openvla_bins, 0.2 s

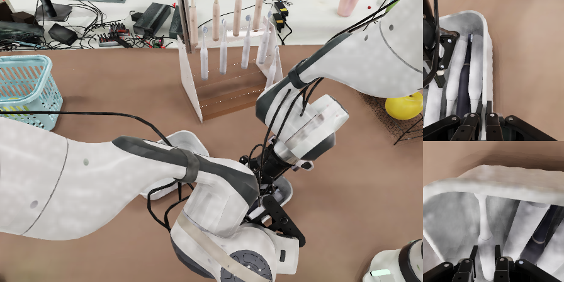R 83 143 798, -58 64 51, 62 75 -23, 23. L 111 230 709, 19 13 97, 59 78 -22, 8. Camera 769, 0 -59 -80

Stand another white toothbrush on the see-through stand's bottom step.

129 117 111 127 128 128 0 127 128 128 129 127 128 0
